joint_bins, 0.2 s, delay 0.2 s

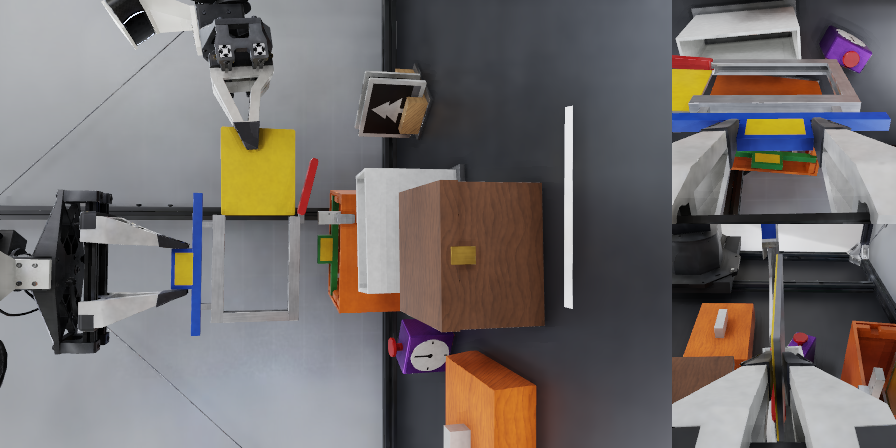R joints -44 -4 47 -57 -50 35, 183 -76 227, 4 99 -13, 100 -3 5, 4. L joints 22 19 -36 1 107 112, 172 58 304, 1 2 -100, -1 100 2, 40. Camera -297 11 227, 98 1 -17, -17 0 -98

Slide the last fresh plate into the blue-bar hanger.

127 125 132 127 127 128 0 128 128 127 128 128 128 0
